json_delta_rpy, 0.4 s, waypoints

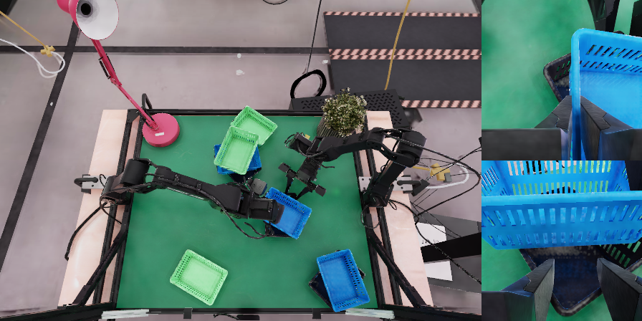R -8 -153 62, -75 52 -40, 57 82 0, 32. L -35 -59 95, 33 -47 -82, -49 -83 28, 3. Camera -289 19 1048, 39 0 -92, 1 -100 0

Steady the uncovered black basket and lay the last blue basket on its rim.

{"right": {"position": {"x": 0.0, "y": 0.3, "z": 0.2}}, "left": {"position": {"x": 0.2, "y": 0.0, "z": -1.7}, "rotation": {"roll": 0.2, "pitch": 0.1, "yaw": 0.1}, "grip": 0.40}}
